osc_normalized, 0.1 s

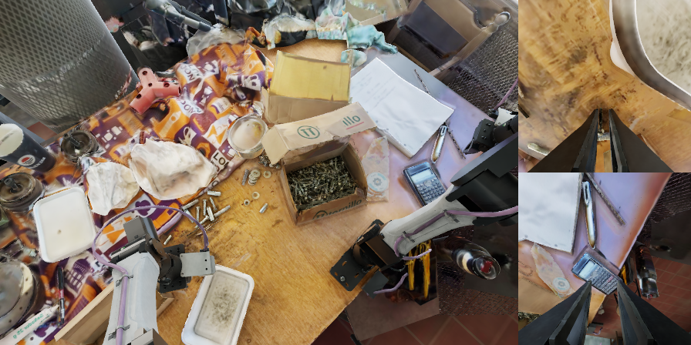R -21 -593 142, 2 -4 -100, -95 -31 0, 34. L 289 130 15, -18 -10 -98, -83 55 10, 14. Camera 146 3 794, 25 -24 -94, -69 -72 0

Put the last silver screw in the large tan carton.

[0.000, 0.000, 0.000, 0.000, 0.000, 0.000, 0.24, 0.004, 0.000, 0.002, -0.003, -0.005, 0.000, 0.87]
